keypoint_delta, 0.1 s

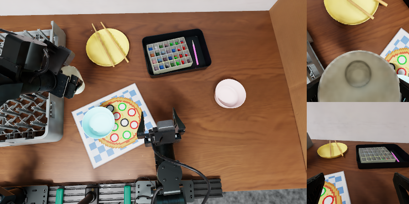R 23 531 109, -14 12 98, 99 -1 14, 91. L -259 532 223, 21 89 42, 91 -1 -42, 73. Camera 699, 2 96 27, 100 -2 0

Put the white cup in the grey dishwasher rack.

R500500500 L458474505486496527498495502
